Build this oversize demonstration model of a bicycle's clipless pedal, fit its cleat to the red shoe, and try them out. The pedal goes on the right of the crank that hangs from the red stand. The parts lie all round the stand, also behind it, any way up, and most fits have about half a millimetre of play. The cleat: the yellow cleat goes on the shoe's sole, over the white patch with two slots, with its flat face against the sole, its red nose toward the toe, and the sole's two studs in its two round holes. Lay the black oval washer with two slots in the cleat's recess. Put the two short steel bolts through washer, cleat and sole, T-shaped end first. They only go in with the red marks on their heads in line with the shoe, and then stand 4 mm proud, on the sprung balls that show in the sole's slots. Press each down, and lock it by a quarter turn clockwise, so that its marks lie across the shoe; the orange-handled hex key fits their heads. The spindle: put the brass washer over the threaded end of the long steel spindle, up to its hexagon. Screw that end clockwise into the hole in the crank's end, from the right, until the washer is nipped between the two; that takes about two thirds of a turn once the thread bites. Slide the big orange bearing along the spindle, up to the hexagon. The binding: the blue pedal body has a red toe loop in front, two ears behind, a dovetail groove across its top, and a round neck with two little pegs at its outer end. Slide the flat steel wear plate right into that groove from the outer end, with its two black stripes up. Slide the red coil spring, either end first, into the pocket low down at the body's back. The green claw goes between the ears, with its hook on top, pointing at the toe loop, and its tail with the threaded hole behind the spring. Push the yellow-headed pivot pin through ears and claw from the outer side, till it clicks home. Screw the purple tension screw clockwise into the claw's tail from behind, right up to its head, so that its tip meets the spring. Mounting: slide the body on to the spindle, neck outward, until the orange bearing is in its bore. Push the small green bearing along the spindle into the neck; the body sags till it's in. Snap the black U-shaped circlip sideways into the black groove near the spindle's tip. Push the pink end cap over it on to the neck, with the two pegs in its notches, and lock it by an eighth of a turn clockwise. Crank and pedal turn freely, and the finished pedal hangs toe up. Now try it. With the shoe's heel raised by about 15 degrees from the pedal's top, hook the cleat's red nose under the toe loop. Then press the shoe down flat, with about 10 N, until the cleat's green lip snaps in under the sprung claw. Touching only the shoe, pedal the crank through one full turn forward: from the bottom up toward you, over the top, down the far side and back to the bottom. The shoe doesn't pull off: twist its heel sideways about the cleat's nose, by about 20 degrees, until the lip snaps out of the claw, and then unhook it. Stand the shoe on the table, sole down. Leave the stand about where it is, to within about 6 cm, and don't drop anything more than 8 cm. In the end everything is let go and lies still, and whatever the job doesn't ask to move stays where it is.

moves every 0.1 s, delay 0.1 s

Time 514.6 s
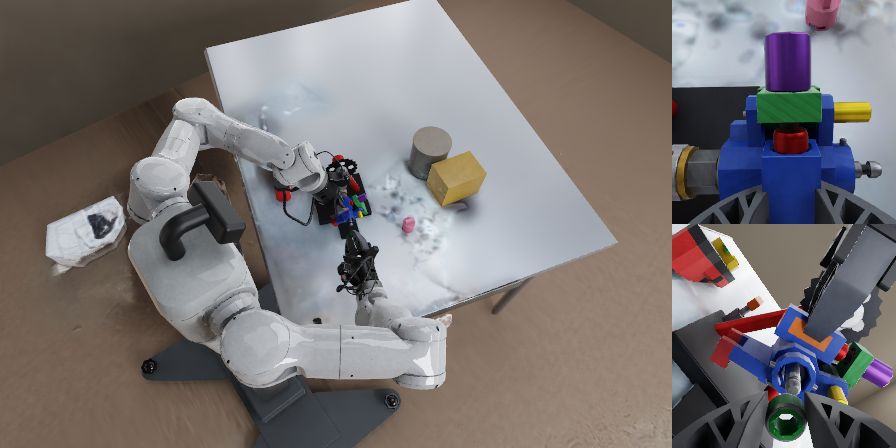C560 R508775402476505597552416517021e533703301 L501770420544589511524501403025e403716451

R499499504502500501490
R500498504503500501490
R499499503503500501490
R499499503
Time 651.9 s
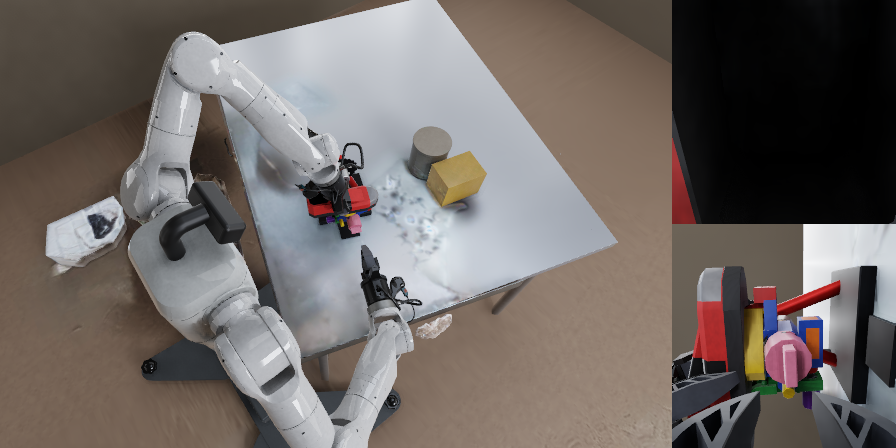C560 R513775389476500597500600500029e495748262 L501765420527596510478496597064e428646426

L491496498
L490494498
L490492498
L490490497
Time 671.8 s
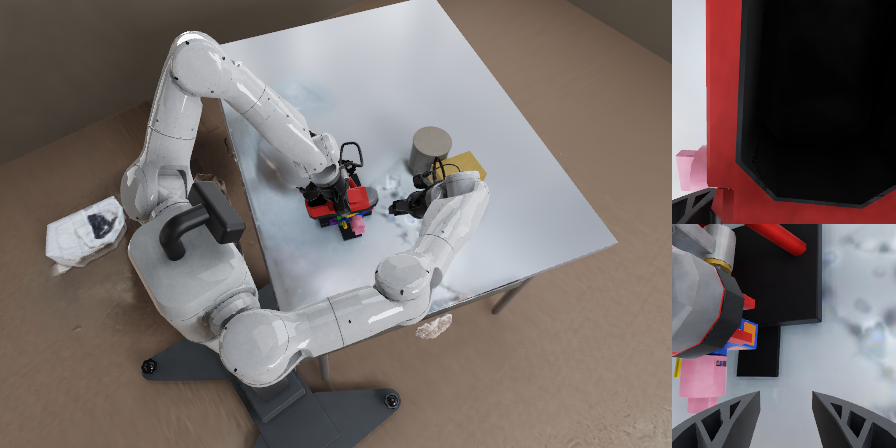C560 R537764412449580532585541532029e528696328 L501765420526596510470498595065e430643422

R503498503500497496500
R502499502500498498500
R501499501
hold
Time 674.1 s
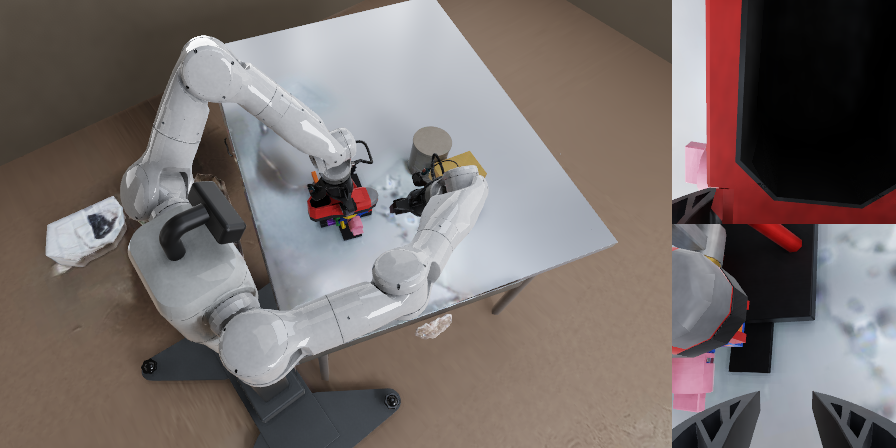C560 R538764413452582530586538534029e527696330 L501764418513599506458500591065e435644419

L500501500500496500490
L500501499500495500490
L500501498500495500490
L500501498500496500490
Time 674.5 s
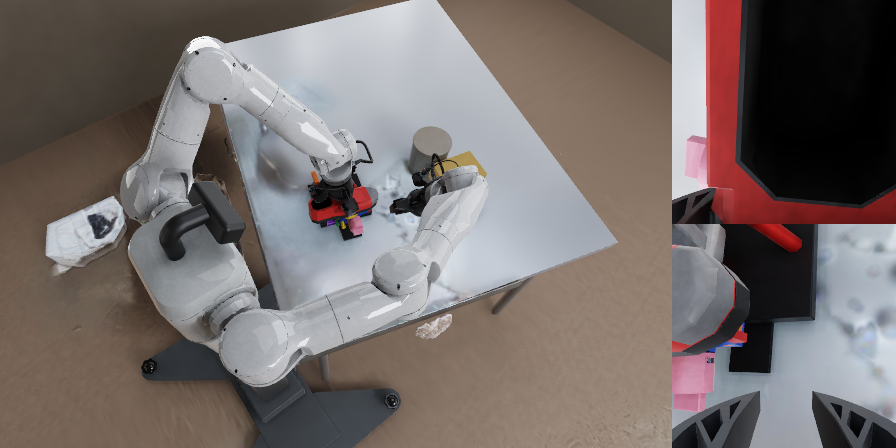C560 R538764413452582530586538534029e527696330 L502764418513599507453500588065e436644418

L500501497500496500490
L500501497500495501490
L500501496500495501490
L501501497500496500490
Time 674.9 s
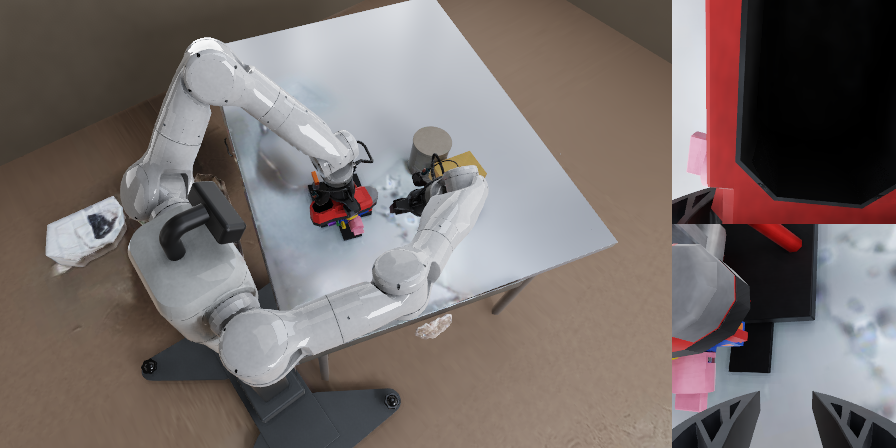C560 R538764413452582530586538534029e527696330 L502764417512599508446500584065e437644417

L501501497500496500490
L501501497500495500490
L501501496500495500490
L501501496500495500490
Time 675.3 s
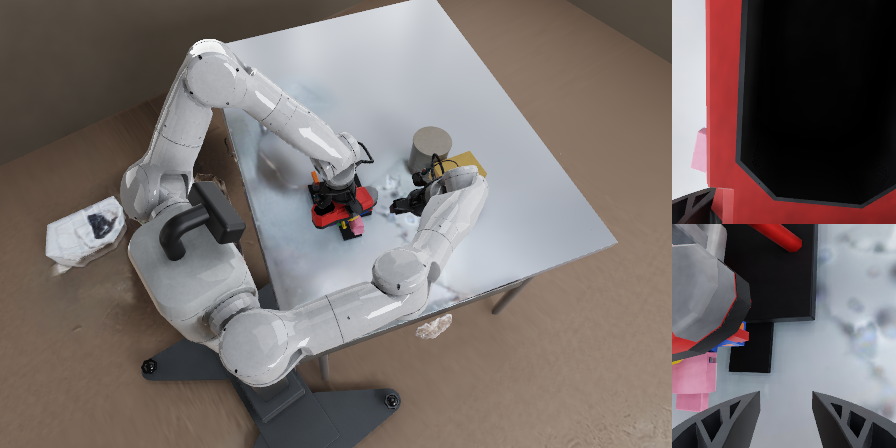C560 R538764413452582530586538534029e527696330 L503764416512599509441500581065e438644416

L500501498500497500490
L501501498500496500490
L501500497500495500490
L501500498500496501490
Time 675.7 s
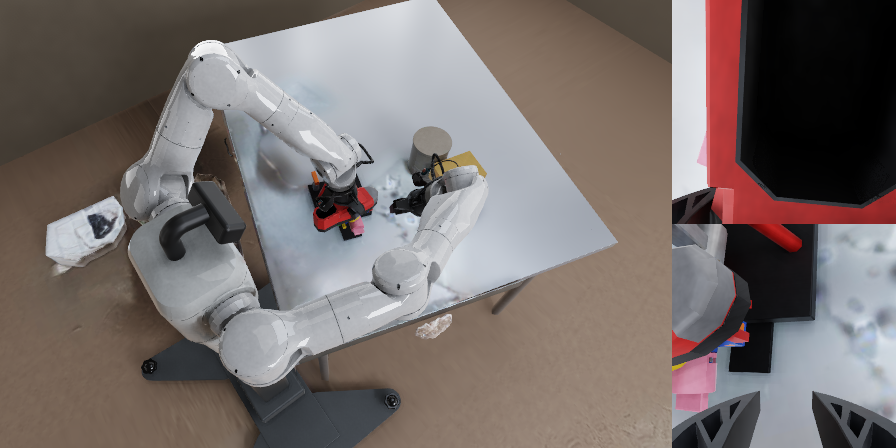C560 R538764413452582530586538534029e527696330 L503764415511599509435500576065e439644415

L501500498500496501490
L502501498500495500490
L501501499500496500490
L500500499501497500490
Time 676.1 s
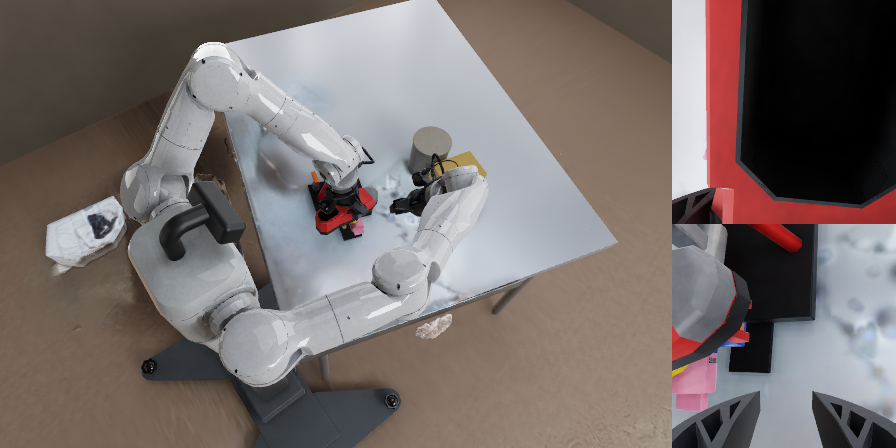C560 R538764413452582530586538534029e527696330 L504764414510599510430500572065e440644414

L501500499501497500490
hold
hold
hold
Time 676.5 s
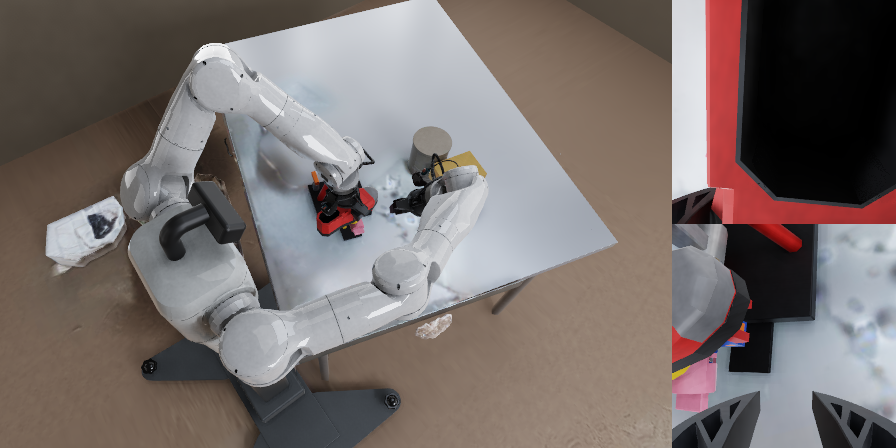C560 R538764413452582530586538534029e527696330 L504764413510599510428500570065e441644413

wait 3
L501498501497500503490
L501495501495500507490
L503494503493499509490
L504493503491500510490
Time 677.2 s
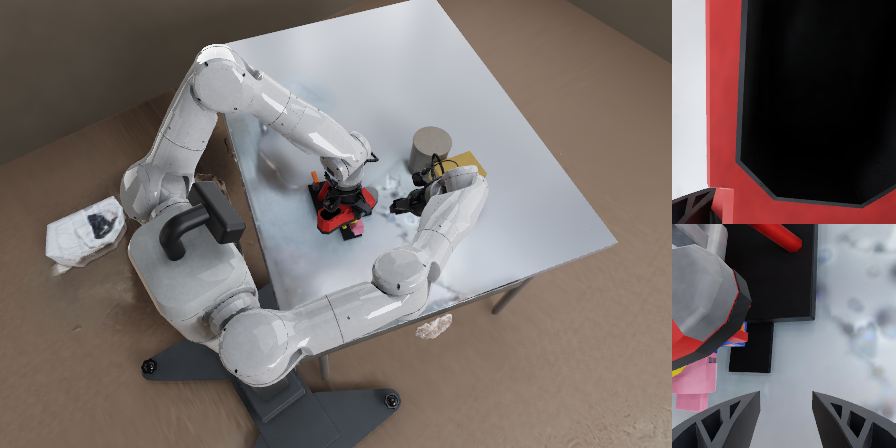C560 R538764413452582530586538534029e527696330 L505763413503600506428498570065e442646414

L504495504492502510490
L504496506493503509490
L500498507496508506490
L496500507498512503490
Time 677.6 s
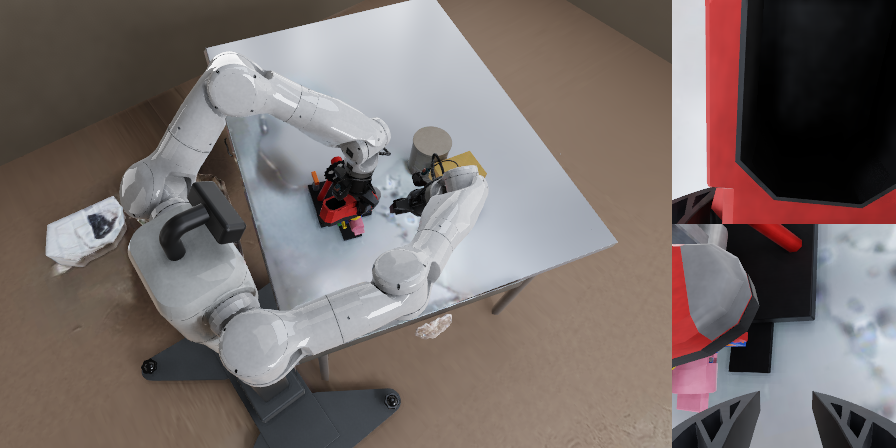C560 R538764413452582530586538534029e527696330 L506760415489599495432496574065e446651417

L492500504499511501490
L491500502499510500490e490503515
L489499499499506500490e489502515
L488499496
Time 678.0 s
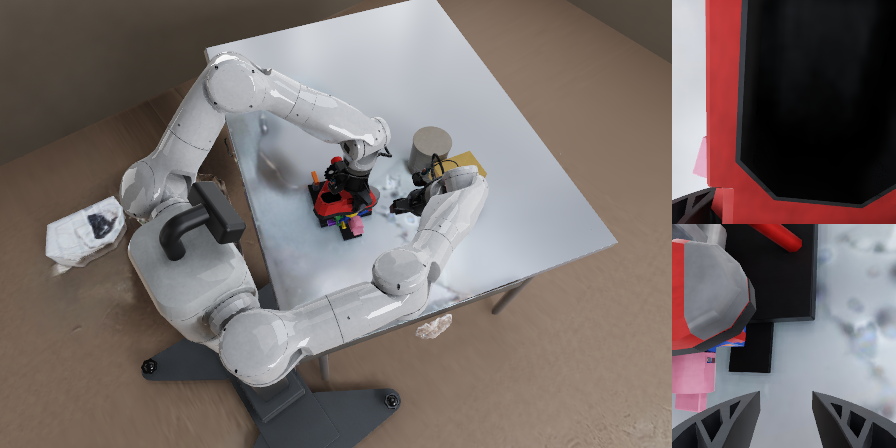C560 R538764413452582530586538534029e527696330 L503760417487599496444496583065e444652420

L483494495
L481488494
L476483493
L471481491e472484506
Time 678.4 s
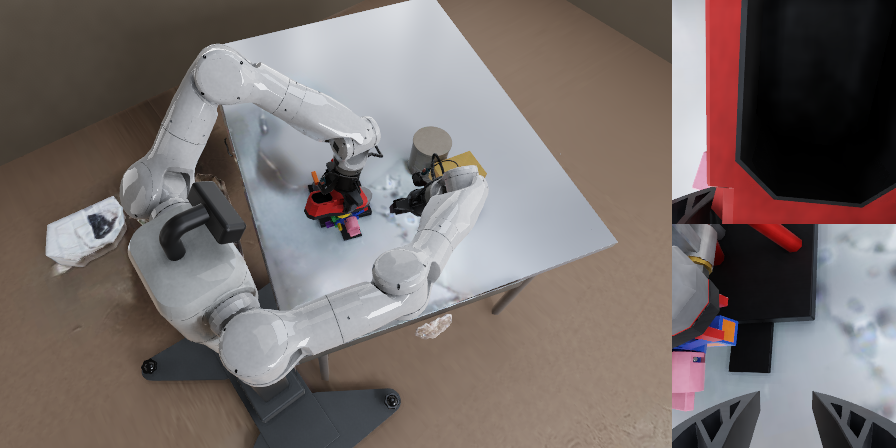C560 R538764413452582530586538534029e527696330 L496757415487599496444496583065e438649422

L479485494e478490507
L488492496
L493496497
L493497497
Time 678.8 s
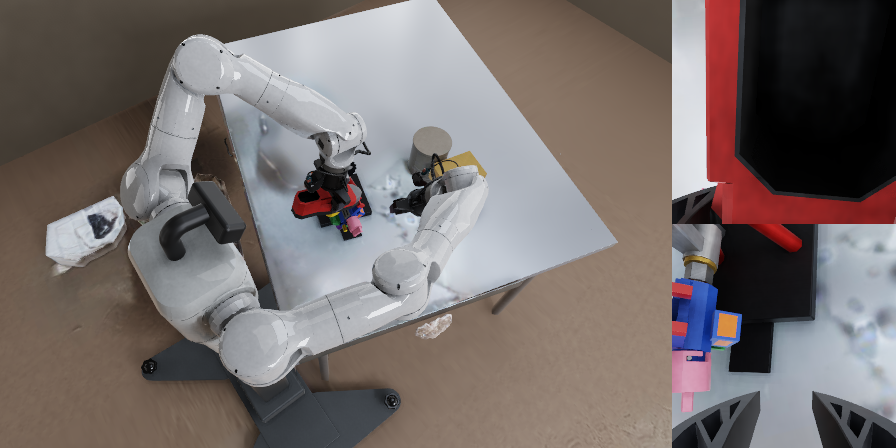C560 R538764413452582530586538534029e527696330 L489752413487599496445496583065e431645424

L494497498
L494497498
L495497499
L495497499e495503507
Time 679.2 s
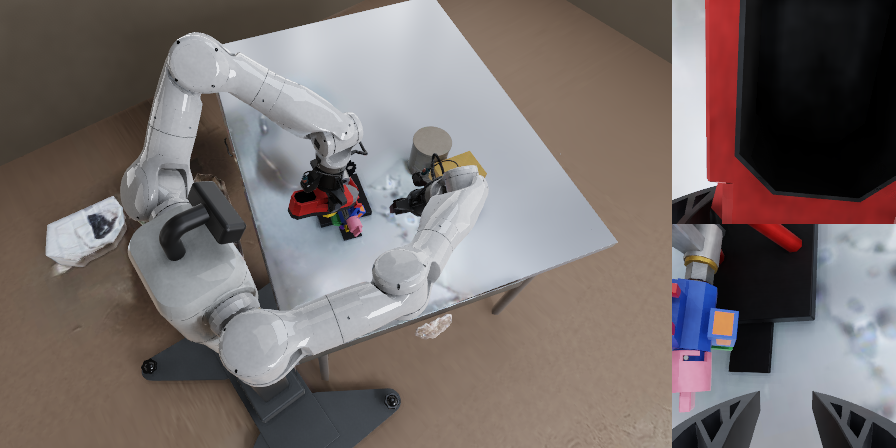C560 R538764413452582530586538534029e527696330 L487751412487599496445497583065e429644424

L496497499e495503508
L496498497
L496499498
L496498498
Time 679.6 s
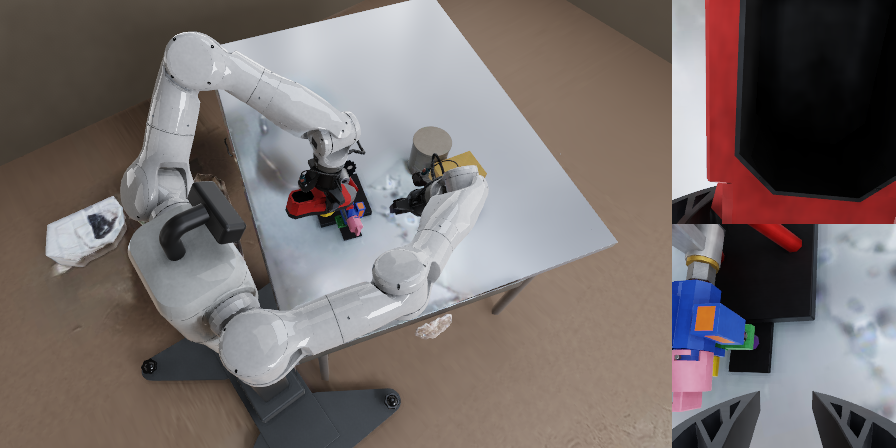C560 R538764413452582530586538534029e527696330 L486751411487599496445496583065e427645426

L496498499
L496498499
L496497499
L496497499
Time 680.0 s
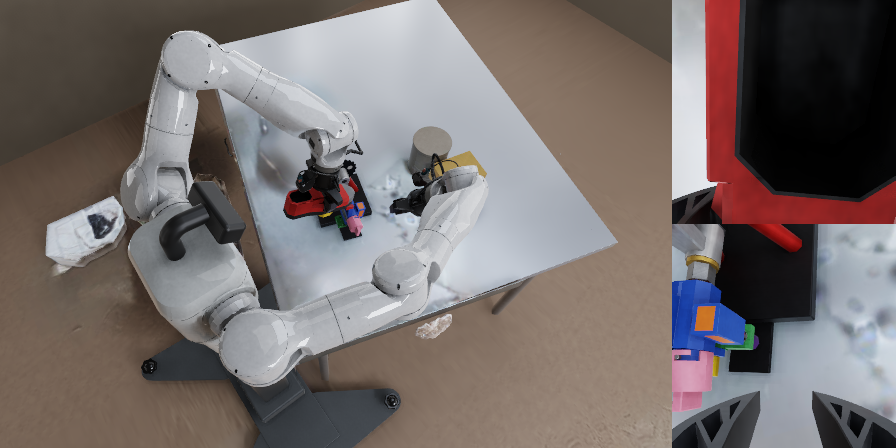C560 R538764413452582530586538534029e527696330 L484750411487599496445497583065e426644426

L496498499e496503506
L496498499e496503506
L498499498
hold
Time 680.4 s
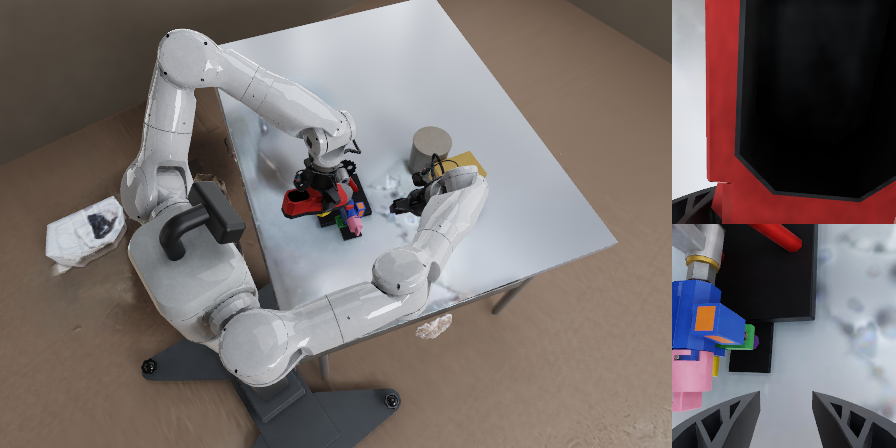C560 R538764413452582530586538534029e527696330 L483749411487599496445496583065e424644427

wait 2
L502493496500502499490
L505486492501503498490
L513475485502506493490
L519468479503510490490
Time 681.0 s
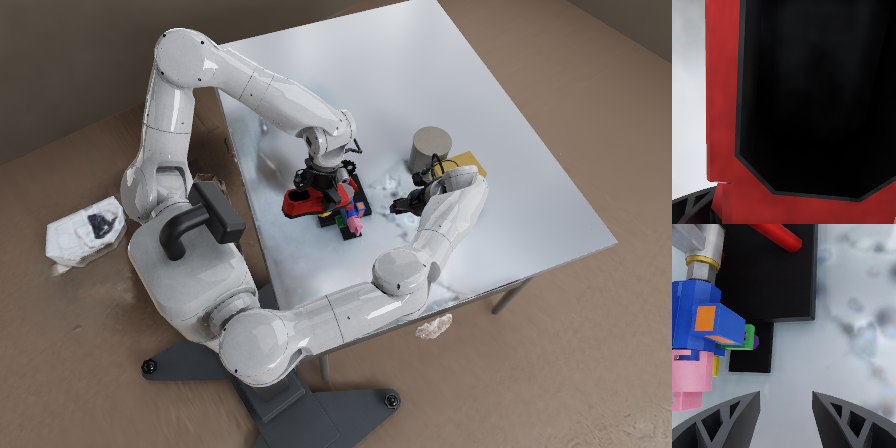C560 R538764413452582530586538534029e527696330 L485745408490599497447497585065e423643426

L517477481502509492490
L511490487502506494490
L508497490502505495490
L509497488501505495490
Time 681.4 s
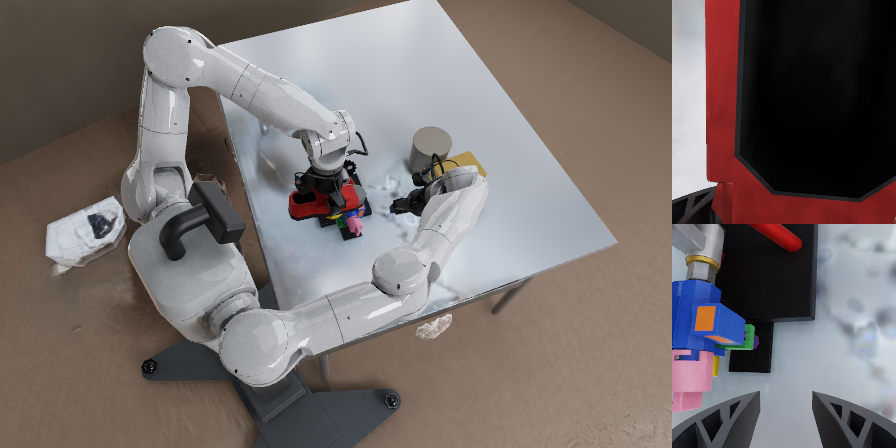C560 R538764413452582530586538534029e527696330 L491738402500600500456500590065e422640423

L509497488501505496490
L506498492501504497490
L506504493501503497490
L506509493501503497490
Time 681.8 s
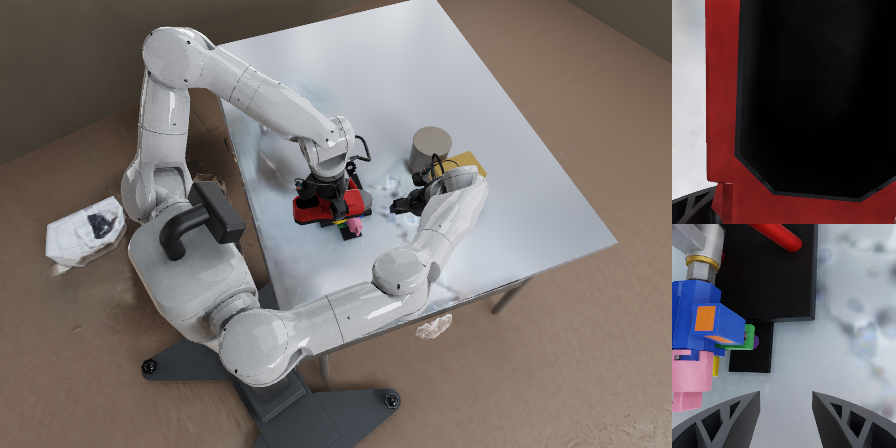C560 R538764413452582530586538534029e527696330 L495737398506600501461501592065e422639422

L505512492501503497490
L504512492501503497490
L504512491501504498490
L505512491501504498490
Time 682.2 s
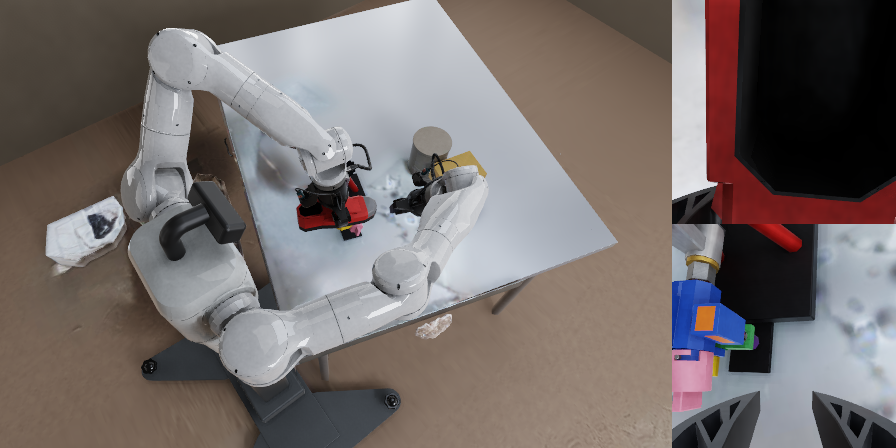C560 R538764413452582530586538534029e527696330 L497741395511599503465501594065e424640422

L504509494500503498490
L501511496
L501513497500501499490
L501515497
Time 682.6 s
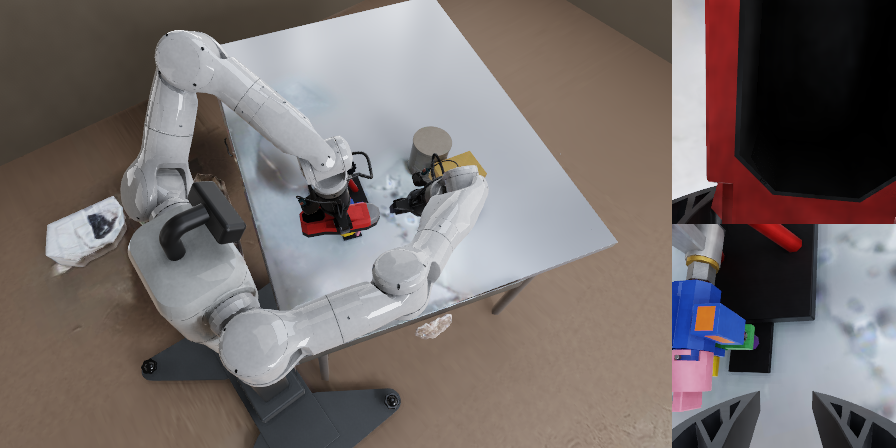C560 R538764413452582530586538534029e527696330 L499745393514599503468502595065e427642422

L501516497500501499490
L501516498
L499516498501501500490
L500516498
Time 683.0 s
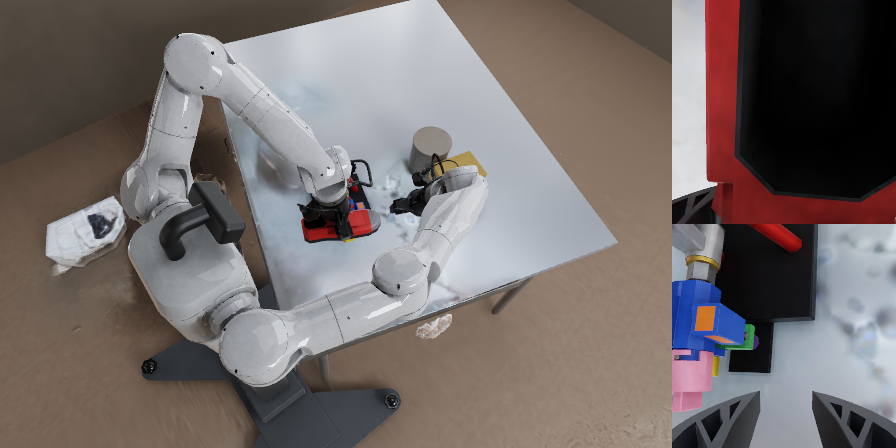C560 R538764413452582530586538534029e527696330 L500751392516599503470502595065e430644423

L500515497500502500490
L500515498
L499516499
L499516499500501500490
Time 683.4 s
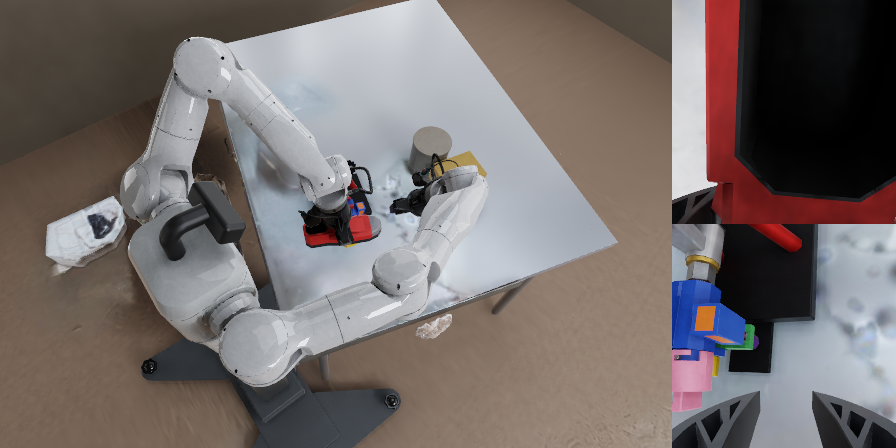C560 R538764413452582530586538534029e527696330 L501756391517598503471502596065e433646423

L499516498
L499516498
L499517499501501500490
L500517499
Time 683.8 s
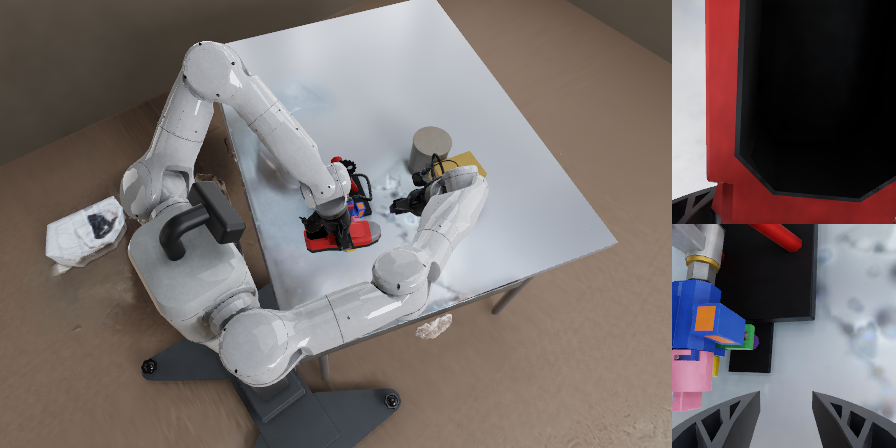C560 R538764413452582530586538534029e527696330 L501762390518598503472502596065e437649423

L499516498
L499516499500500499490
L500516499
L498516498
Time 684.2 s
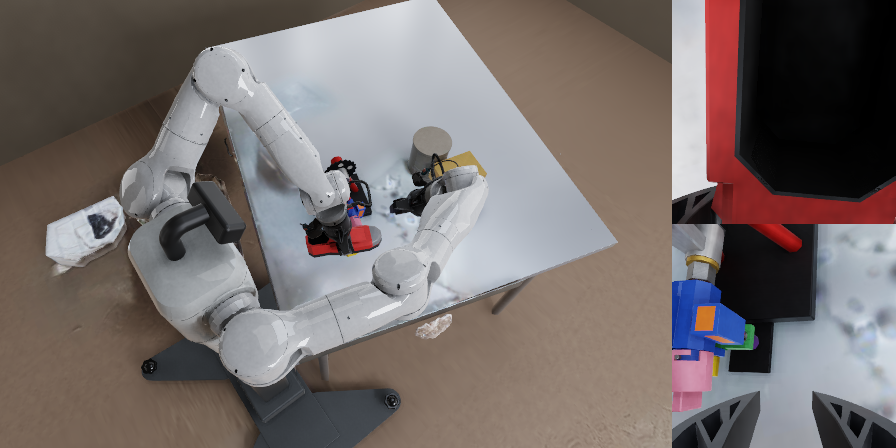C560 R538764413452582530586538534029e527696330 L502768390519598504472502596065e440652423

L499516498500501500490
L500516499
L500516499
L500516499500501500490
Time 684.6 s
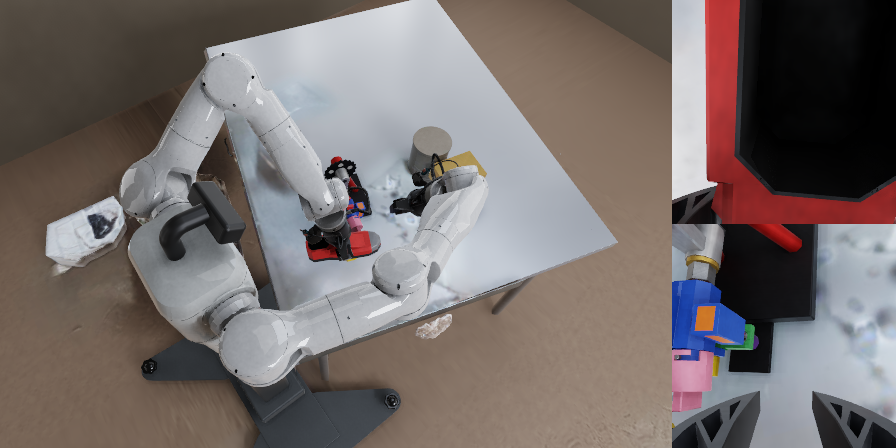C560 R538764413452582530586538534029e527696330 L502774389520598504473502596065e444655423

L500515499
L500516499
L500515499500501500490
L499514499
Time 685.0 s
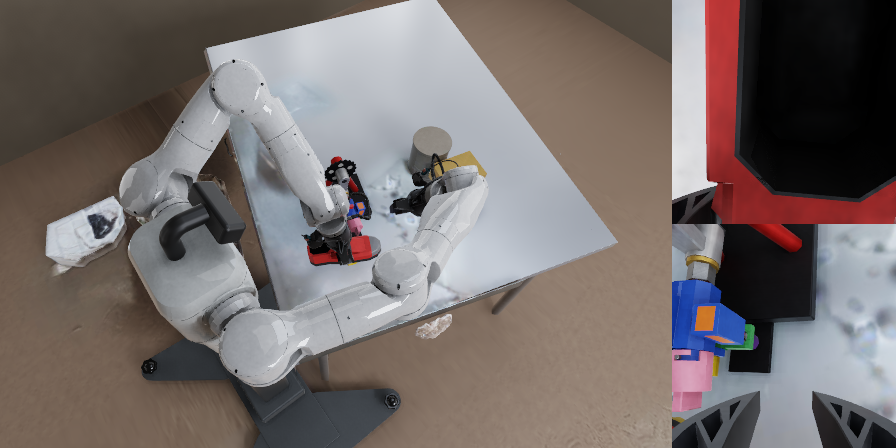C560 R538764413452582530586538534029e527696330 L502780389520598503474502597065e447658423

L500513499
L500512499500501499490
L500511500
L498510500
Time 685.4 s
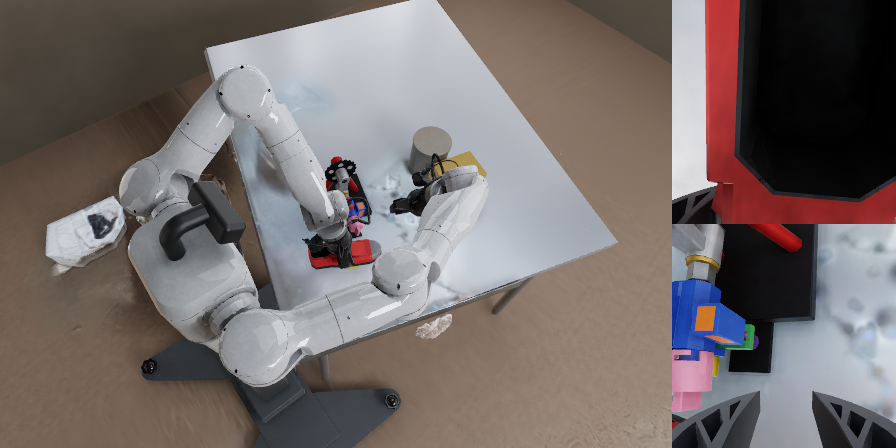C560 R538764413452582530586538534029e527696330 L503785388521598503475502597065e449661423

L499509499
L500508499
L500507500
L500506500
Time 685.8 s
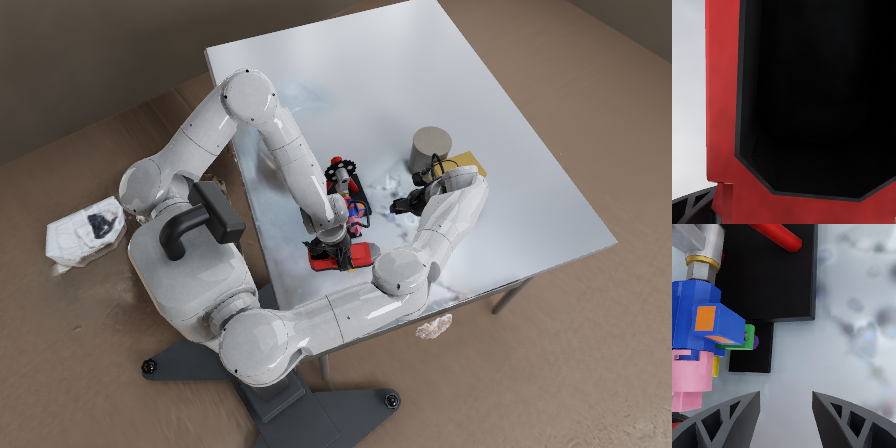C560 R538764413452582530586538534029e527696330 L503788388521598503476502597065e451663422

L500506500
L500505500
L500505500501501500490
L500505500
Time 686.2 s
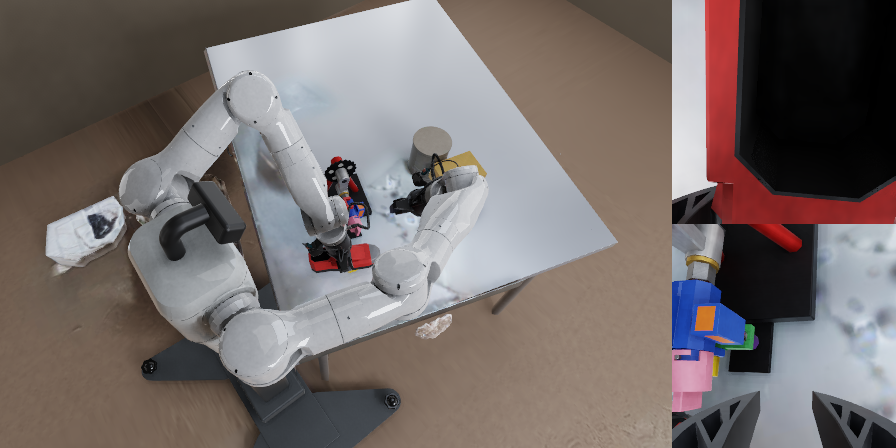C560 R538764413452582530586538534029e527696330 L503790388521598503476502597065e452665422

L499505500
L500504501
L500504500
L500505500
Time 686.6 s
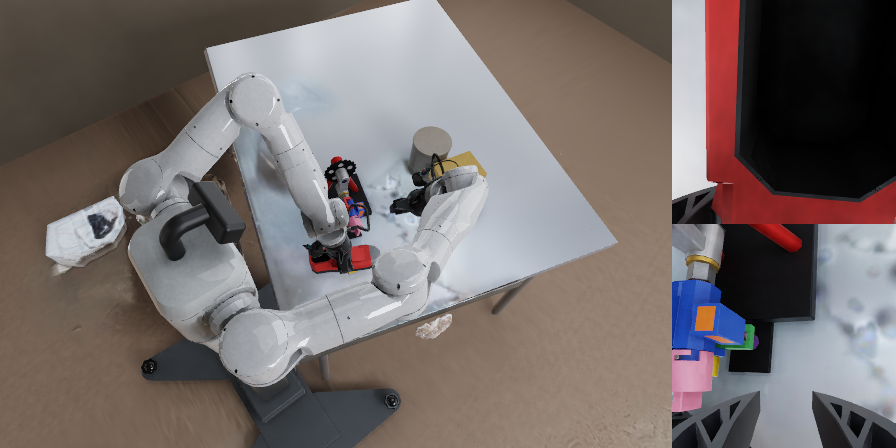C560 R538764413452582530586538534029e527696330 L503791388521598504476502597065e453666422

L499505500
L500504500
L500504500
L500505500500500499490
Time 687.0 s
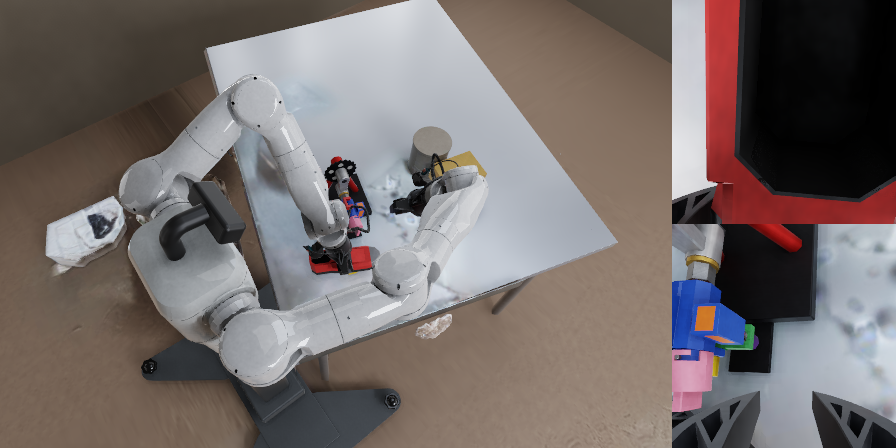C560 R538764413452582530586538534029e527696330 L503793388521598504476502597065e454667421

L499504500
L498502500
hold
hold
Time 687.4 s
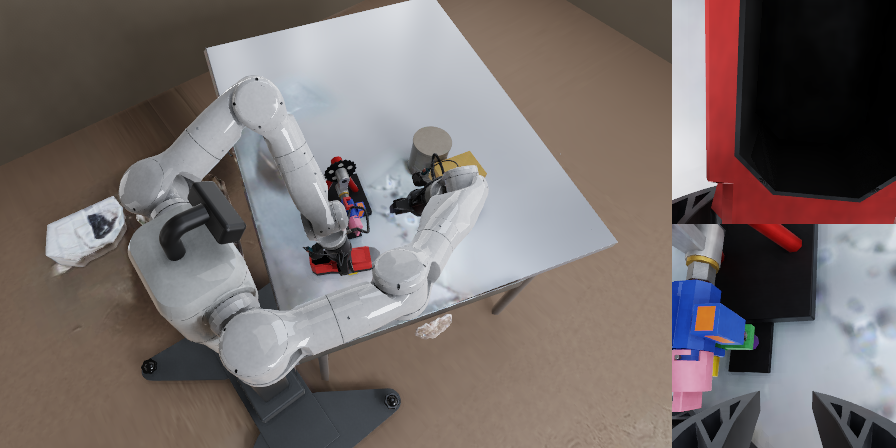C560 R538764413452582530586538534029e527696330 L503794388522597504476502597065e454667421

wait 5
L500502500
L500503500
L500503500
L501503500
L501503500
L500503500
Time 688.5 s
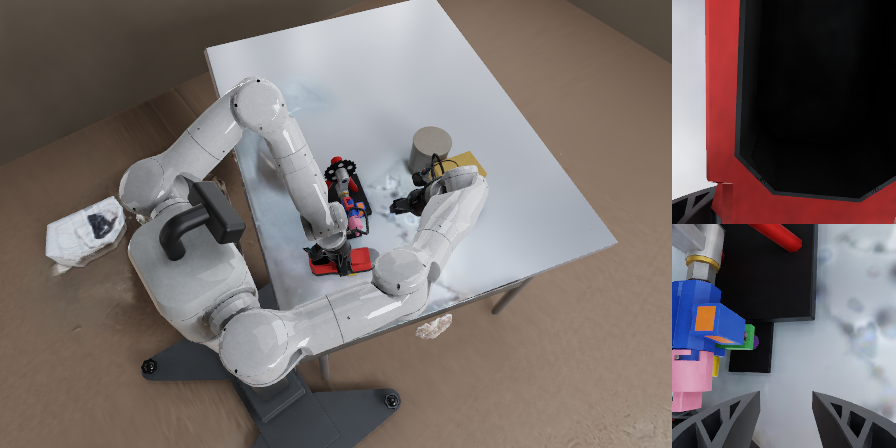C560 R538764413452582530586538534029e527696330 L503795387522597504476502597065e454668421

L500503500
L501503500
L501503501
L500500500
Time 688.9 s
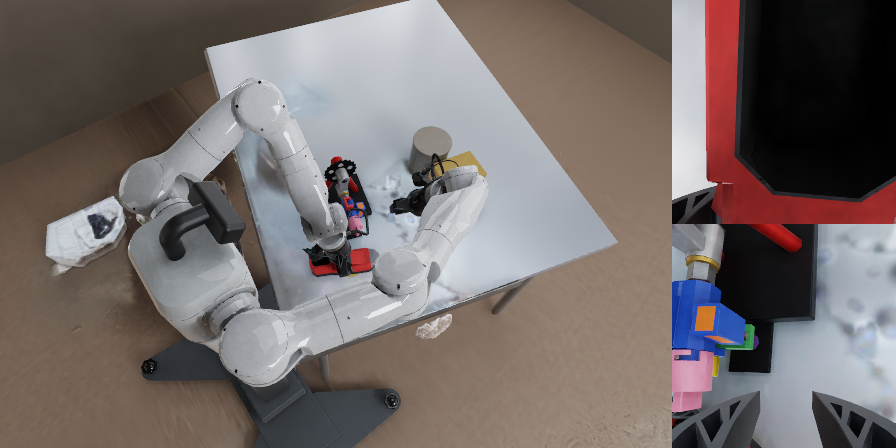C560 R538764413452582530586538534029e527696330 L503796387522597504476502597065e455669421

L500500500
L500499500
L499498500
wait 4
L501500500500500500522
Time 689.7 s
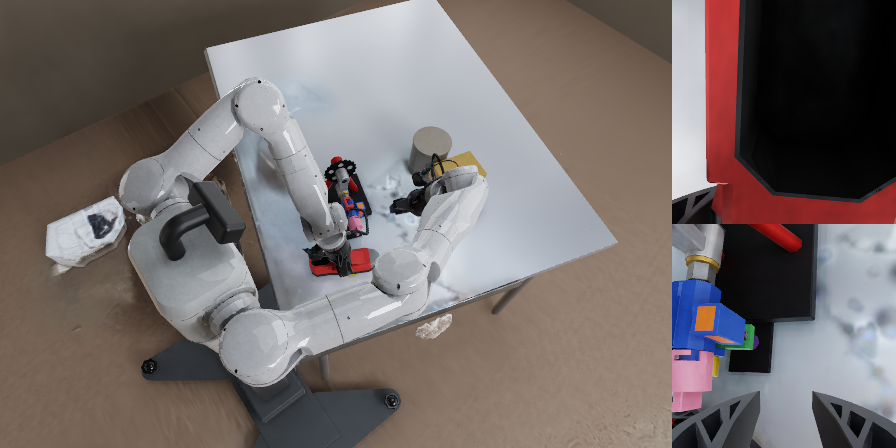C560 R538764413452582530586538534029e527696330 L503795387522597504476502597065e455668421

L501500500500500500522
L500500500500500500518
hold
hold
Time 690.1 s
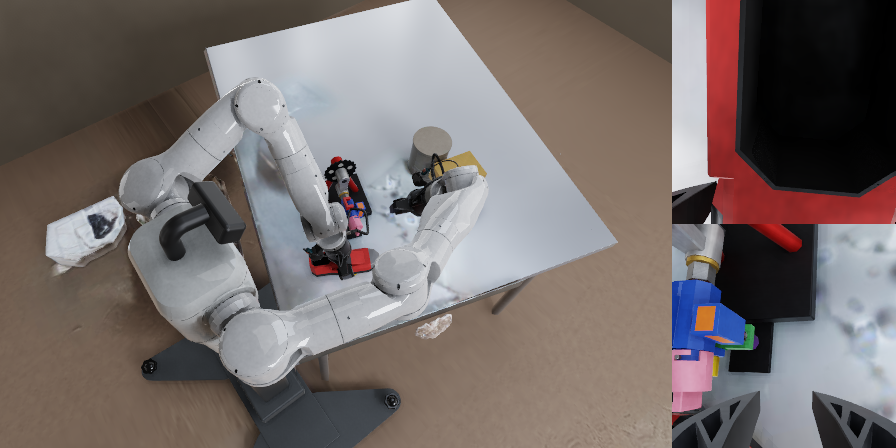C560 R538764413452582530586538534029e527696330 L503795387522597504476502597085e455668421

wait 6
L499496500
L498491500
L497482499
L496475499
